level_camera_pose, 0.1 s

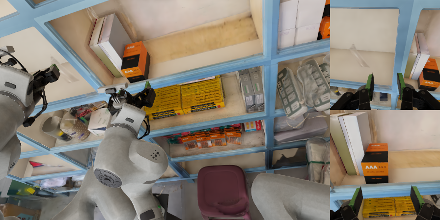R -302 559 495, 2 23 97, 100 1 -3, 87. L -496 379 465, -14 41 90, 99 0 15, 46. Camera 1006, -28 79 54, 94 33 0
R425640374502523597600501497087 L376595366486541590599500515046

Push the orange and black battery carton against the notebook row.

R424639374502523597600500498088 L376595366486541590599500515045
